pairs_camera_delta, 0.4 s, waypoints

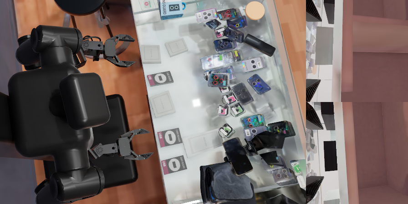R -4 184 1726, 94 -11 31, -16 -98 11, 87. L -73 -238 1809, 96 3 27, -2 -98 18, 103. Camera 1768, 0 -17 -99

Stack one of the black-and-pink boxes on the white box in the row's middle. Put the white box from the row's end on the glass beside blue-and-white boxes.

R: position x=+8 y=-18 z=+9 rotation rx=-3.0 ry=+0.9 rz=-3.2 grip=-1 | L: position x=+1 y=+1 z=+1 rotation rx=+0.3 ry=+0.0 rz=+0.6
